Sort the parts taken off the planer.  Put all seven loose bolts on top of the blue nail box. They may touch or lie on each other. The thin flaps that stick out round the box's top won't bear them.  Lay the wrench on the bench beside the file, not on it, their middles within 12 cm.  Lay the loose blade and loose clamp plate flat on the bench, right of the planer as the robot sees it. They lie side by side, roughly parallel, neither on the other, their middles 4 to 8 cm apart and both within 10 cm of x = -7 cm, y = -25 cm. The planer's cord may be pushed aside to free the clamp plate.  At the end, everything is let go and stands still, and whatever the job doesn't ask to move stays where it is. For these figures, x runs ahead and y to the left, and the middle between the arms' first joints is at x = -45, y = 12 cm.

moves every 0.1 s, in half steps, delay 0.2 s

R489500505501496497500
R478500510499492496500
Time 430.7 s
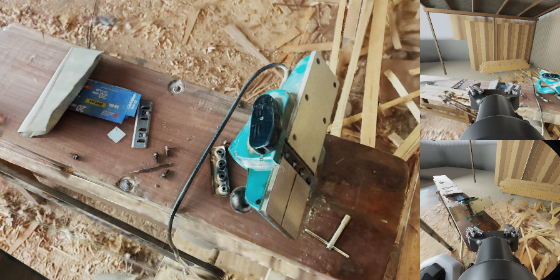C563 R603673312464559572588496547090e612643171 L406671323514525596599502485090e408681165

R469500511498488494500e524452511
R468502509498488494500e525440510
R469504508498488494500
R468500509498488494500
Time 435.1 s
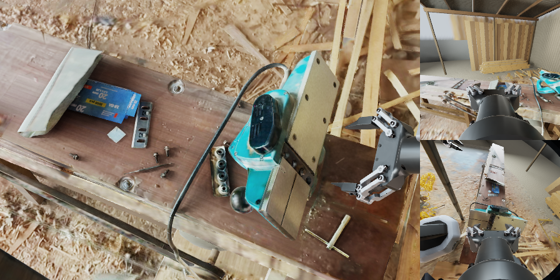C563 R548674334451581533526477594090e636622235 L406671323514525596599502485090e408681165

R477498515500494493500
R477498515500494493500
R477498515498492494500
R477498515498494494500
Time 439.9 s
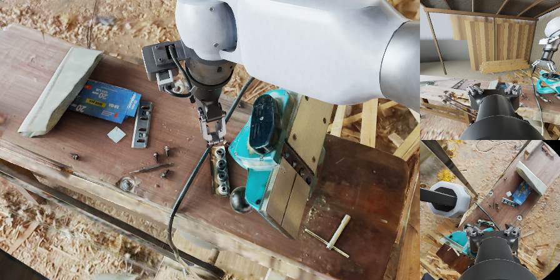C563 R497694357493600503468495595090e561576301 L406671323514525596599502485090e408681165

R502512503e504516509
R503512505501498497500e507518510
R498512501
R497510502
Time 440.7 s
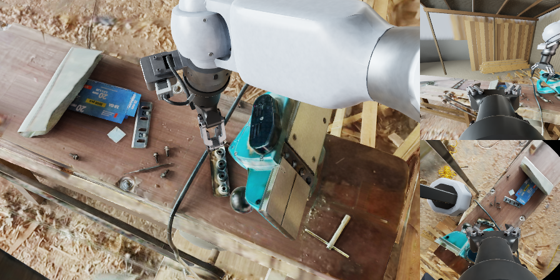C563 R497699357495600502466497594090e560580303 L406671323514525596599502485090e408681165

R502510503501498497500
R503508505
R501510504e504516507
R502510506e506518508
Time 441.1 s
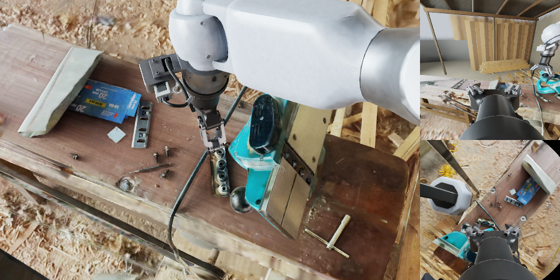C563 R497701356497600501465498594090e559582304 L406671323514525596599502485090e408681165

R499508503499500498500
R501502504
R501500504
R502500503
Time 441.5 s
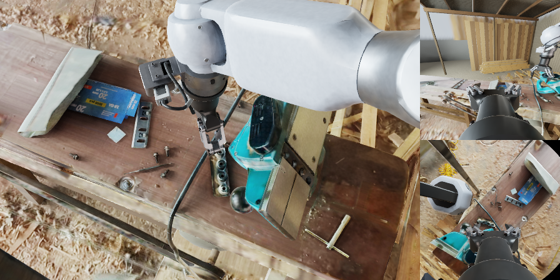C563 R497703357498600501464498593090e559583305 L406671323514525596599502485090e408681165

R502500503
R502500503
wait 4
R493508497500494500500
R484518494500486500500
R479522490500484500500
R478520493500486500500
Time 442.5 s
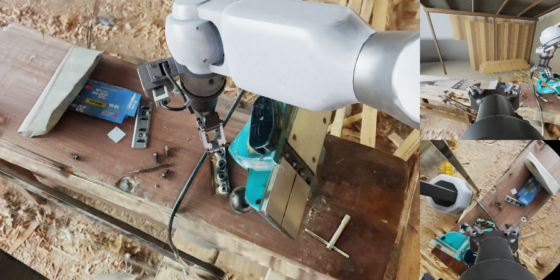C563 R496705357498600501460498592090e558584306 L406671323514525596599502485090e408681165

R482518495500488500500e498526511
R482518495500486500483e502530513
R477518491498486501483
R475518490498486501488
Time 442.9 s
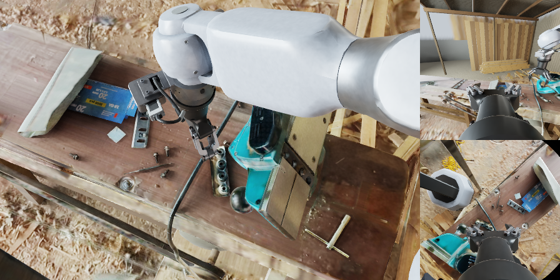C563 R493709356499600501451498587085e555588308 L406671323514525596599502485090e408681165

R476518492500484500500
R481516493500486500500e501532512
R481518493500488500463e504538514
R476520489498488501463
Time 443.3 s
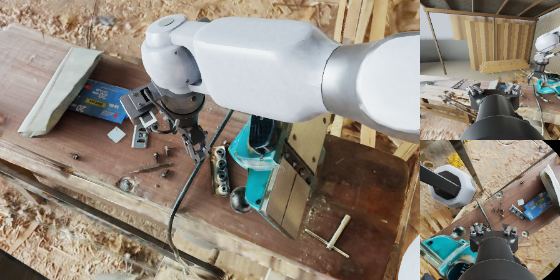C563 R489712354500600501441499581074e553592309 L406671323514525596599502485090e408681165

R475518490498484501474
R476518492498484501492
R481516493500488500500e499534510
R484518494499488498481e502538511
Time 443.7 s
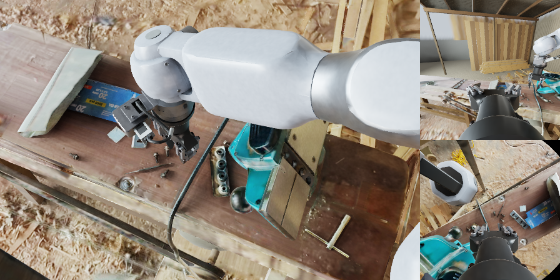C563 R484717353499600500433499575038e552597311 L406671323514525596599502485090e408681165

R479518490498488501481
R481516493498488501487
R484514494498488501500
R486514497500490500500e504532507
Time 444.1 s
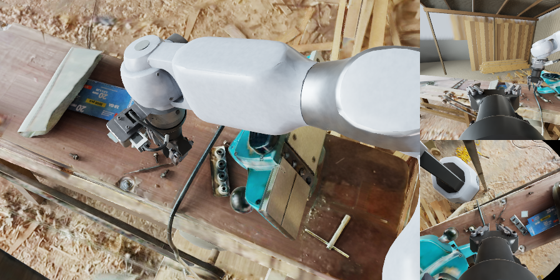C563 R481720351500600499427500568020e551603313 L406671323514525596599502485090e408681165

R489514498500492500500e507536507
R486512493499494503500
R492508498501494502500
R492510496498494501500
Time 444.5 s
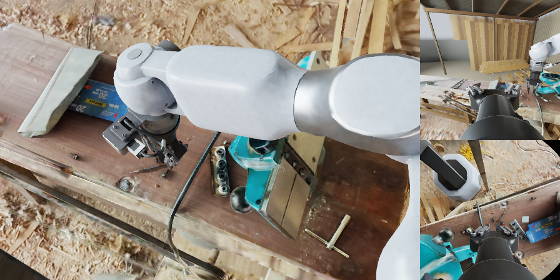C563 R479723351501600500423501564020e551607314 L406671323514525596599502485090e408681165

R494512494498494501500e502524503
R497510499500494500500e507526503
R493508497498494501500
R493508497
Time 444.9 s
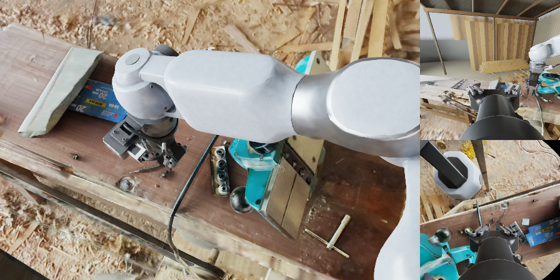C563 R479726350501600500420501560020e550610314 L406671323514525596599502485090e408681165

R494508499500496500500
R494508499500494500500
R494508499500494500500e504522502
R497510499500494500500e507524503
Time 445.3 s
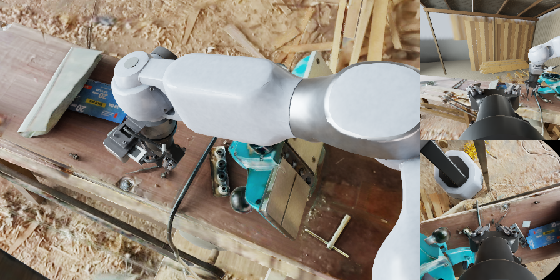C563 R478727350501600499418501557020e550613314 L406671323514525596599502485090e408681165

R493510497
R494506499500496500500
R494506499500494500500
R496506498
